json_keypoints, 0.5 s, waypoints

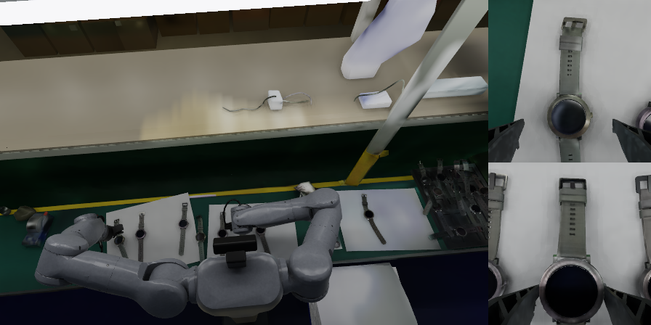R 295 -18 59, 21 0 -98, 2 -100 0, 45. L 302 553 75, 20 7 -98, 32 -95 0, 65. Camera -142 -18 1339, 52 -3 -85, -9 -100 -2
{"right": {"points": [270.1, -18.7, 176.4, 294.4, 13.9, 58.9, 295.5, -50.9, 59.0]}, "left": {"points": [277.4, 544.5, 192.4, 315.3, 512.3, 75.2, 287.8, 593.0, 75.1]}}

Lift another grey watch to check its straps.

{"right": {"points": [269.5, -19.2, 140.9, 293.9, 6.9, 23.5, 294.8, -45.0, 23.6]}, "left": {"points": [276.8, 543.1, 148.9, 314.8, 510.8, 31.7, 287.0, 592.0, 31.7]}}
